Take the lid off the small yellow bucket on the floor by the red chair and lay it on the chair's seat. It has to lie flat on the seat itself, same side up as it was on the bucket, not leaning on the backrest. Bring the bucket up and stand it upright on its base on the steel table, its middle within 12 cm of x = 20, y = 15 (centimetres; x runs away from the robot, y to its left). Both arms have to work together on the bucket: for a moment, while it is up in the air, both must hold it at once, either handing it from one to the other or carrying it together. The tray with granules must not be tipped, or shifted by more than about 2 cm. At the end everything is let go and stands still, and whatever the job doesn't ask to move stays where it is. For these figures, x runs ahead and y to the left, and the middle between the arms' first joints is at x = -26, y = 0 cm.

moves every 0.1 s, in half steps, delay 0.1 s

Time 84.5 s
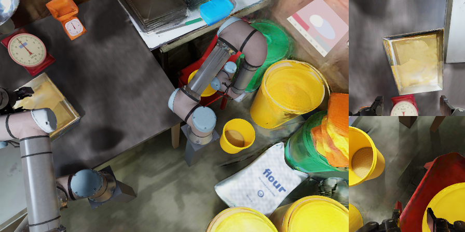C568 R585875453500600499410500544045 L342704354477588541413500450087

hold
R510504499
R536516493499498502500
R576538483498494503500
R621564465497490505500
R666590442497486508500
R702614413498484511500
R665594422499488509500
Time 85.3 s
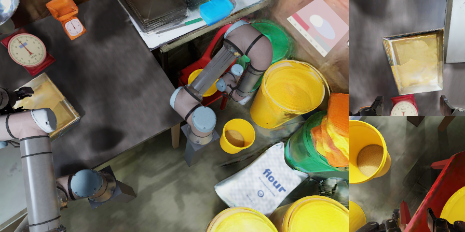C568 R599881450498600498409499540045 L342704354477588541413500450087

R681610397499486512500
R691622368499484512500
R652600387501486510500
R663616356501484513500
R663628330504484512500
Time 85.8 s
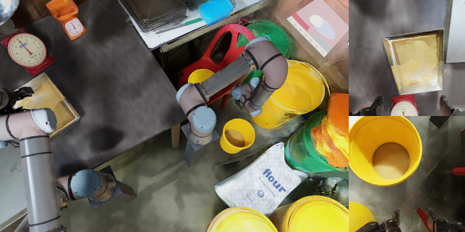C568 R627897434493600498406494533045 L342704354477588541413500450087

R627604359504486512500
R628614333507486512500
R618618319507486512500
R610622302509484511500
R581596342506488509500
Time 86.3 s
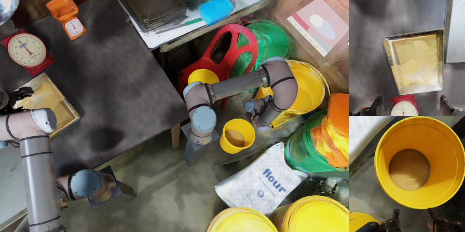C568 R648913410488599499404488526045 L342704354477588541413500450087

R565590351507490507500
R548576373507492507500
R534562398506494506500
R520544430504494505500
R510528456
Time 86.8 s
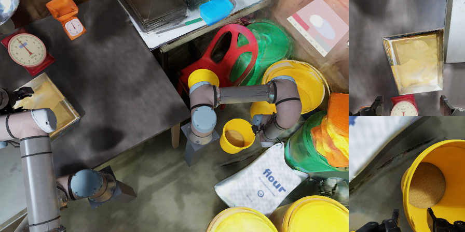C568 R659926389484599502403484520045 L342704354477588541413500450087

R503516478
R499510490
R498506496
R497506498
R496504499
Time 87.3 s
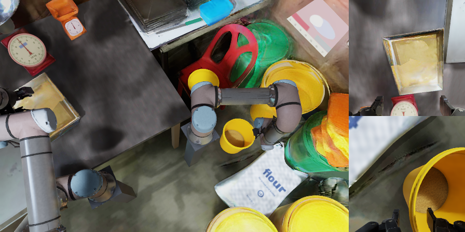C568 R660928385483599503403483518045 L342704354477588541413500450087

R496504499
R496504499
R496504499
R496504499
R496504499
R497504501
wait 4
R500506500
R499514502
R497522501
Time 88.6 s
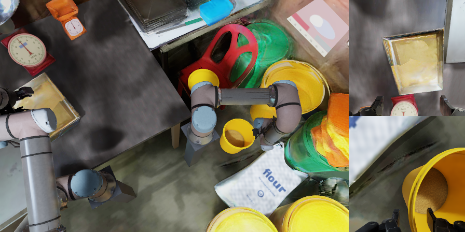C568 R659929384482598503403482518045 L342704354477588541413500450087

R496526502
R496530502
R496526502
R496526502
R496526502
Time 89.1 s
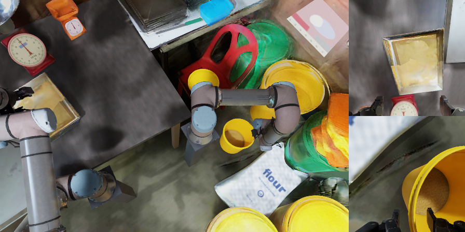C568 R659933385482598503403482518045 L342704354477588541413500450087

R496528502
R494530501
R494532501
R497526501
R497526501
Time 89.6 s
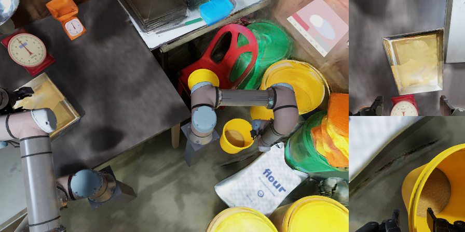C568 R658937385482598503403482518045 L342704354477588541413500450087

R497526501
R497528501
R496528502
R496528502
R496526502
